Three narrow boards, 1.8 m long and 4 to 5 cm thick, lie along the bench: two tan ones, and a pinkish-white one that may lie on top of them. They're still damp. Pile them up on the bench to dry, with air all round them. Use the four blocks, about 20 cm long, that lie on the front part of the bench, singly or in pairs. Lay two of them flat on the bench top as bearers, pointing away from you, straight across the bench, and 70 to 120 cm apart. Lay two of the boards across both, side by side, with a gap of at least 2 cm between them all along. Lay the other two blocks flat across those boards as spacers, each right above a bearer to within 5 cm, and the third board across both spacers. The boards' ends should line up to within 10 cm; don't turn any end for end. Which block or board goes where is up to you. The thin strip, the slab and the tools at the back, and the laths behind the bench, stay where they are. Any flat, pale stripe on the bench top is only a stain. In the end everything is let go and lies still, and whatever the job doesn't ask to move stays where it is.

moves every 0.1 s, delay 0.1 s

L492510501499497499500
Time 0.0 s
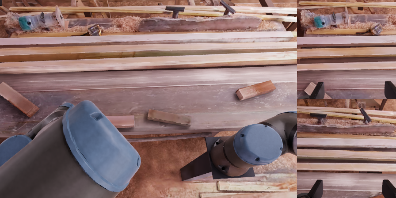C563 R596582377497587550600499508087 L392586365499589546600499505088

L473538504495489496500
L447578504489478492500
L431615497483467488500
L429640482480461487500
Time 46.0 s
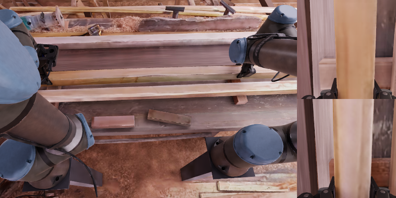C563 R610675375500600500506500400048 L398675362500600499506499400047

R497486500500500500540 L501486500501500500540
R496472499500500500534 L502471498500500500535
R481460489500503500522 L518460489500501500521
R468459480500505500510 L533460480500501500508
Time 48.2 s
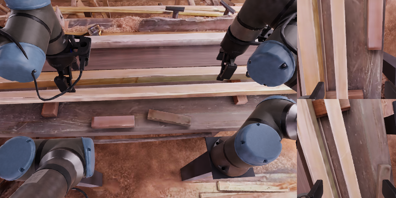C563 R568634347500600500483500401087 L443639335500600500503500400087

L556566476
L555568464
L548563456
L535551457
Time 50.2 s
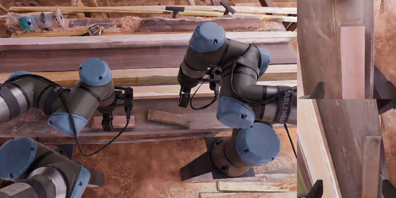C563 R534663329500600500483500401087 L470673316500600500503500400087

R482526471
R493512487
R499504496
hold
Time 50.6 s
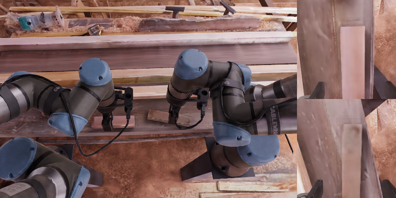C563 R529669322500600500483500401087 L470673316500600500503500400087

hold
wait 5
R500506500500500500482 L500504500500500500488
R499512500500500500482 L501508500500499500488
R500517500500500499483 L501511500500499500488
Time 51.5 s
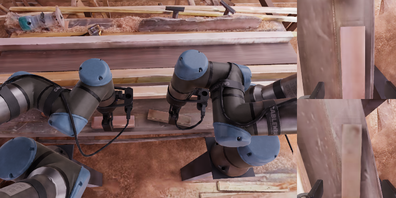C563 R529671322500600500483500401072 L470674316500600500503500400076

R500515500 L501510499
R500514500 L500509499
R499512500 L500509499
R500512500 L500508500500499500500
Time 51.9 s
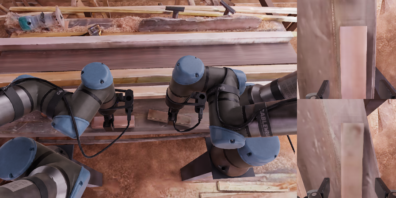C563 R529676322500600500483500401069 L470677316500600500503500400075

R500510500 L501507499
R500510499 L501506499
R500508499 L501506499
R500507500 L500505500
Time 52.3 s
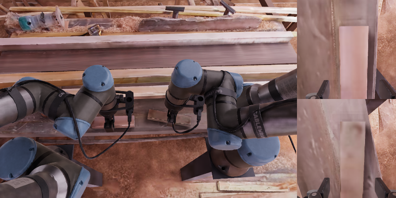C563 R529680321500600500483500401069 L470680316500600500504500400075

R500506500 L500504500
R500506500 L500505500
R501505500 L500505500
R500505500 L500505500
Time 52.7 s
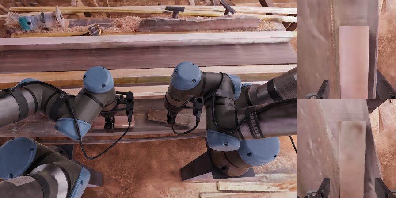C563 R529682321500600500483500401069 L470682316500600500504500400075

R500504500 L500504500
R500504500 L500505500
R501503500 L500504500
R501504500 L500504500
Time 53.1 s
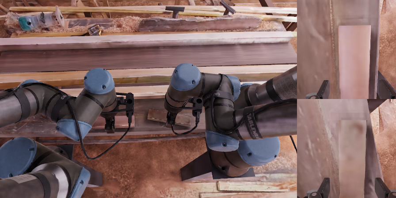C563 R529683321500600500483500401069 L470683316500600500504500400075

R500503500 L500503500
R500503500 L500503499
R500503500 L500502500
R500503500 L500503500
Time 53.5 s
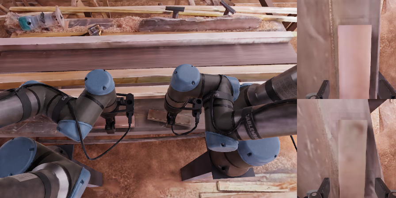C563 R529684321500600500483500401069 L470684316500600500504500400075

R500503500 L500503500
R500503500 L500503499
R500503500 L500503500
R500503500 L500503500
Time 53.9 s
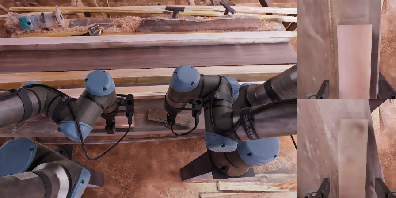C563 R529685321500600500483500401069 L470685316500600500504500400075

R501503500 L500503500
R501502500 L500502500
hold
hold
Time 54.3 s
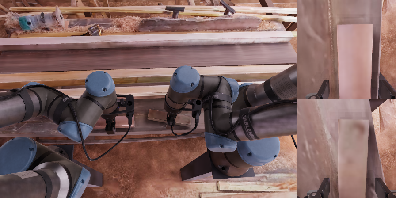C563 R529686321500600500483500401069 L470686316500600500504500400075

hold
hold
R500500500500500500460 L500500500500499500460
R500500500500500500460 L500500500500499500460
R500500500500500500460 L500500500500499500460
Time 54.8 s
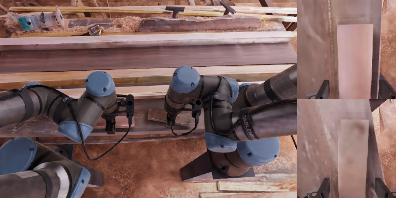C563 R529686321500600500483500401062 L470686316500600500505500400067

R500500500500500500460 L500500500500500500460
R500500500500500500460 L500500500500500500460
R500500500500500500460 L500500500500500500460
R501486501500500500460 L499486500500500500460
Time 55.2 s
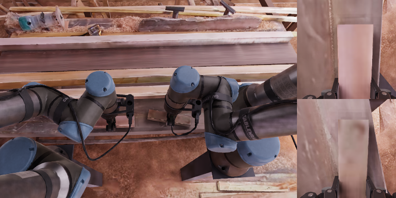C563 R529686321500600500483500401040 L470686316500600500505500400045

R502472502 L498472501
R517459510500494501490 L483458510500495500490
R532458517500489501490 L467457518500490500490
R545459524500485501490 L454458524500486500490
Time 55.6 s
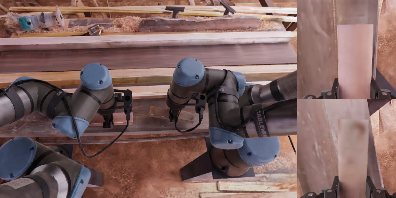C563 R533676323501600500487500401040 L466676317500600500508500400045

R546461525500485500490 L452461525500487500490
R549463526500484500490 L451463525500486500490
R549463526500484501490 L450463526501486500490
R549463525500484501490 L450463525501486500490
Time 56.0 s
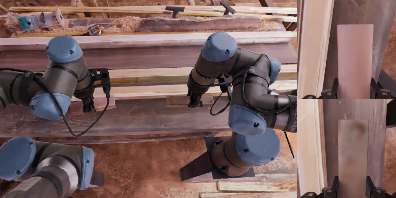C563 R550663332501600500507500400040 L449663326500600499525499403045

R548463525500485501490 L450463526501486500490
R548463525500484500490 L450463525500486500490
R549463526500485500490 L451463525500486500490
R547465525500485500490 L453464524500487500490
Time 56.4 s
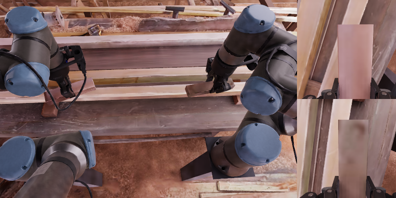C563 R570648343500600500529500404040 L429648336500600500544500410045

R545467523500486500490 L455467523500488500490
R532479517500487500490 L468479516500489500490
R522490512500489500490 L479490511500490500490
R514499508500490501490 L488498506500491500490
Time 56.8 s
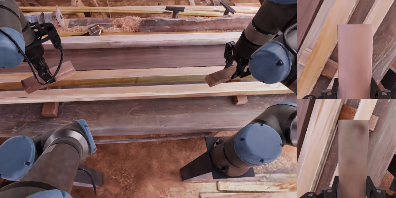C563 R582640349501600500542500409040 L417640342500600499555500416045

R513498508500491501490 L488497507501492500490
R512501507500489501490 L489501506501490500490
R511505507500487500490 L491505505501488500490
R512509507501486500490 L492509504500487500490
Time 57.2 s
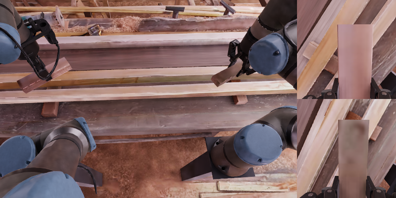C563 R587640352500600500556500417040 L412640344500600500566500424045

R512510506500486500490 L494510503500487500490
R512511506500486500490 L494510504500487500490
R511510506500485500490 L494510504500487500490
R511511506500485500490 L493510504500487500490
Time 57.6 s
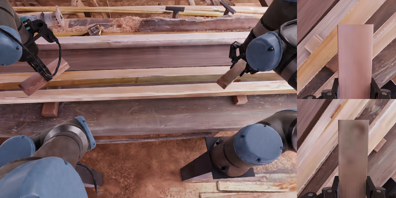C563 R591644354500600500570500428040 L410644346500600500577500436045

R511510506500486500490 L493511503500487500490
R512511506500486500490 L493511503500487500490
R511511505500486500490 L493510503500487500490
R512511505500485500490 L493510504500487500490
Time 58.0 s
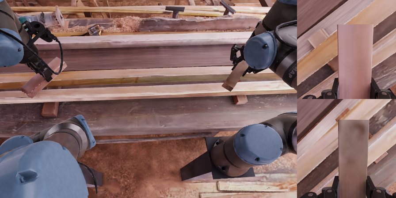C563 R595647356500600500581500442040 L408648347500600500586500449045

R512511506500485500490 L493510504500487500490
R512510506500486500490 L493511503500487500490
R512511506500486500490 L493510503500487500490
R511511506500486500490 L494510503500487500490
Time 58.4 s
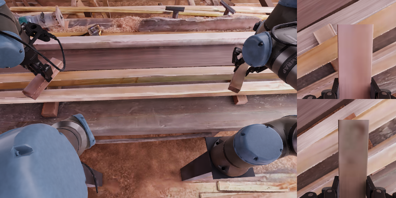C563 R599651358500600500591500457040 L405651348500600500593500463045

R512511506500485500490 L494510504500487500490
R511510506500486500490 L494511503500487500490
R512510505500486500490 L493510503500488500490
R508507504500491500490 L496507502500492500490
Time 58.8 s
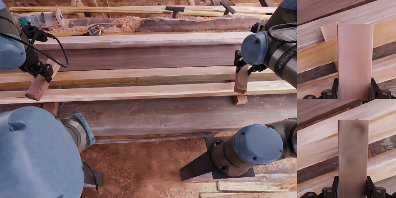C563 R603654360500600500596500473040 L403655349500600500597500477045

R507507503500491500490 L496506503500493500490
R506506504500492500490 L496506503500492500490
R508507504500491500490 L496507502500491500490
R507506503500492500490 L496506502500492500490
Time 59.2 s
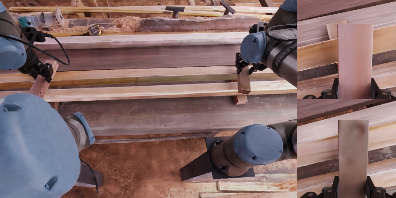C563 R605657361500600500599500484040 L402657350500600499599500487045

R507505503500492500490 L497506502500493500490
R506506503500492500490 L496505502500493500490
R506505503500493500490 L497504501500494500490
R505504503501494500490 L497504501501495500490
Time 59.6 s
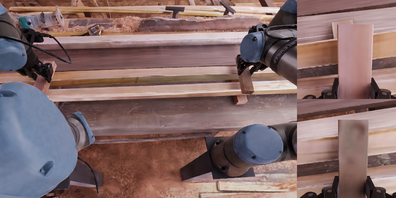C563 R608659362500600499600500494040 L400659350500600499600500495045

R505504502500495500490 L498504502501496500490
R504505502500496500490 L498505502500496500490
R503504502500496500490 L498504502500496500490
R503503503501496500490 L498503501500496500490
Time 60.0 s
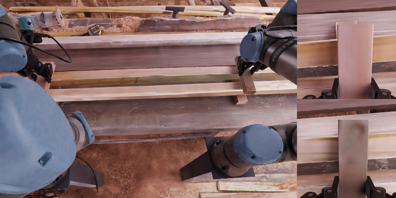C563 R609660363500600500600500501040 L399661351500600499600500501045

R503503501500496500490 L499502501501497500490
R503503501 L499502501500497500490
R501503501 L499503501
R501502501 L499502501
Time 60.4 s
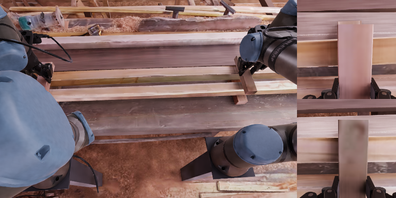C563 R610661364500600499600500504040 L399662351500600500600500505045

R500502501 L500502501
R501503500 L500502500
R500503500500499500490 L500503500
R501503500 L500502500
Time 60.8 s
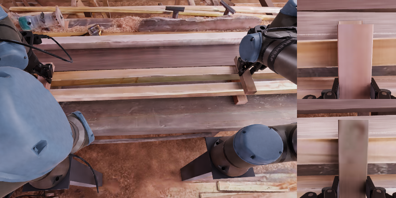C563 R610662364500600499600500505040 L399663351500600500600500505045

R500503500 L500503500
R500503500 L500503500
R500503500 L500503501
R501503500 L500502501500499500490
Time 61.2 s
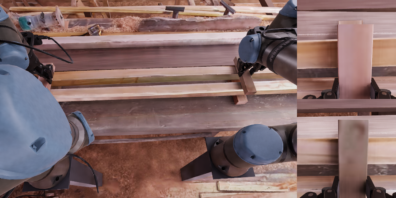C563 R610663364500600499600500505040 L399664351500600500600500505045

R501504500 L500502501
R501503500500499500490 L500502500
hold
hold
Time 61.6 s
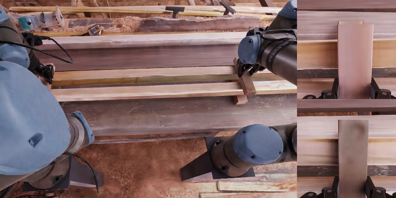C563 R610664364500600499600500506040 L399664351500600500600500506045

hold
hold
R500500500501500500540 L500500500500500500540
R500500500501500500540 L500500500500500500540
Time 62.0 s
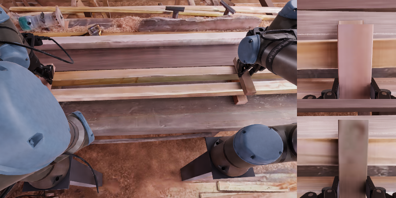C563 R610664364500600499600500506040 L399665351500600500600500506045

R499489502500503500540 L499489502500497500540
R498478505500506500540 L498478505500493500536
R496475511500514500529 L496475510500486500523
R494481514501519501517 L495482514500481500510
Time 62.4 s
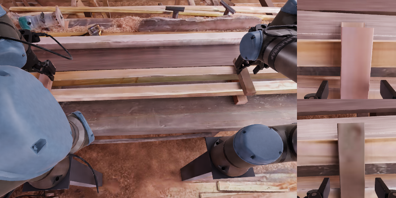C563 R610659365501600500600499499081 L398659352500600500599500513087

R493487516500522501506 L495488516500478500500
R493488516500522500500 L495488517500478500500
R494489516500522500500 L495488516500478500500
R494489516500522500500 L494488516500478500500
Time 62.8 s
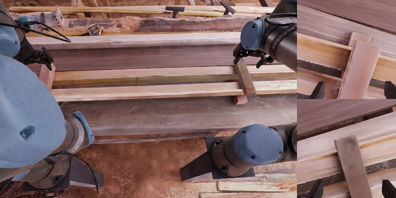C563 R608655370500600500597500475087 L396655357500600500593500537087

R494489516500522500500 L494489516500478500500
R493489516500522500500 L495489516500478500500
R493489516500522500500 L495489516500478500500
R494489516500522500500 L495489516500478500500
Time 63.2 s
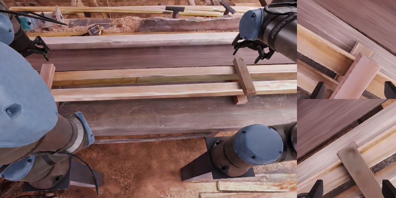C563 R606650377500600500584500446087 L394651364500600500577500564087

R493488517500522500500 L494489517500478500500
R493489516500522500500 L495489516500478500500
R493489516500522500500 L495489516500478500500
R494489516500522500500 L495489516500478500500
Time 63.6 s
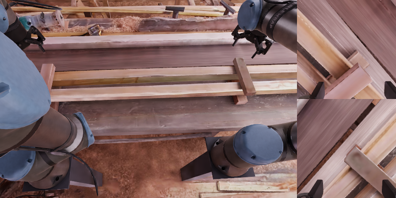C563 R604647382500600500569500427087 L392647369500600500560500580087

R496492511500514500500 L497493511500486500500
R498496505500506500500 L499496505500494500500
hold
hold
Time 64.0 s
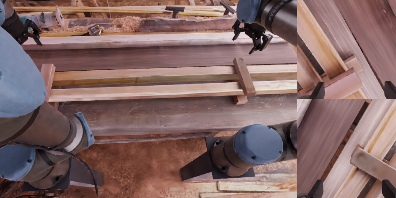C563 R603645385500600500556500417087 L391645372500600500546500589087

L498501506500498500500
L491504522500494500500
L481511545500487500500
L473521566500481500500
L469533579500477500500
L468545584500475500500
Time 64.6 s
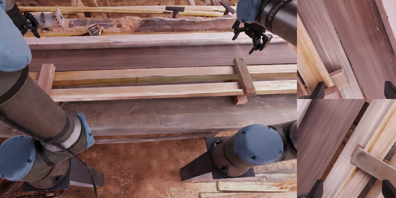C563 R603645385500600500556500417087 L384650389500600500530500595087

L471553582500475500500
L476556572500477499500
L483550557500481499500
L490535536500488500500
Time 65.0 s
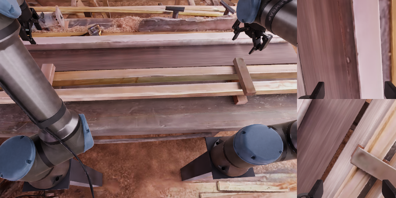C563 R603644385500600500556500417087 L373670419500600500498500600087

L497517516500495500500
L500505504
hold
hold
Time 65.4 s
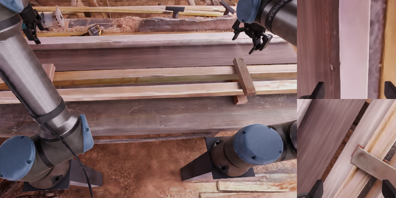C563 R603644385500600500556500417087 L372674423500600500494500600087

hold
R498502506500502500500
R493505523500506500500
R486512547500513500500
R479521568500519500500
R473532581500523500500
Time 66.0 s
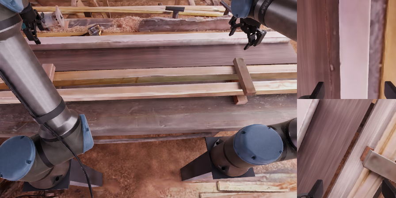C563 R599648399500600500545500411087 L372674423500600500494500600087

R470543586500525500500
R469550583500524500500
R471552572500522500500
R476546556500518500500
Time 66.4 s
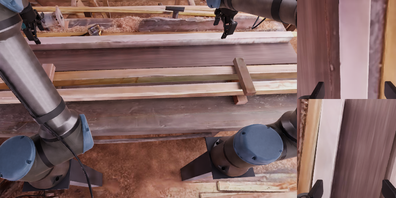C563 R589661425500600500520500402087 L372674423500600500494500600087

R484533535499512500500
R493517515499506500500
R498506504
R500502499
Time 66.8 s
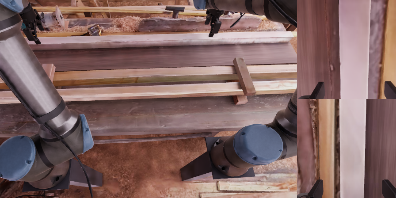C563 R584671437500600500507500400087 L372674423500600500494500600087

hold
hold
hold
R500506499500500500490 L500502501500500500489
R500511499500500500490 L500505501500500500489
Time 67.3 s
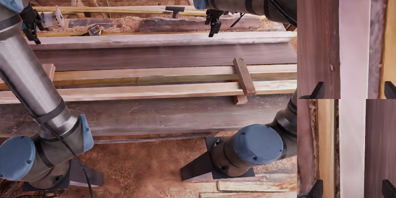C563 R584672437500600500506500400087 L372675423501600500494500600087

R500514499500500500490 L500507501500500500490
R500512499 L500506501
R500510499 L500506500
R500509499 L500506500
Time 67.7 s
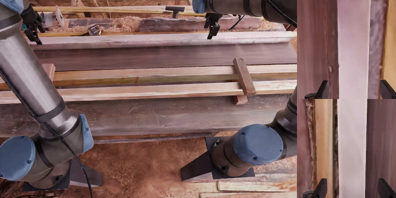C563 R584676437500600500506500400077 L372677424500600500494500600077

R500509500 L501507499
R500509500 L501508499
R500508500 L501508499
R500507499 L500507500
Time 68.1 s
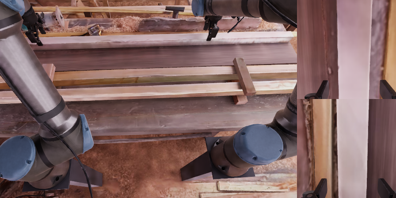C563 R584678437500600500506500400077 L372679424500600500494500600077

R500506499 L501506499
R500506499 L501505499
R500506500 L501505499
R500505500 L500505500
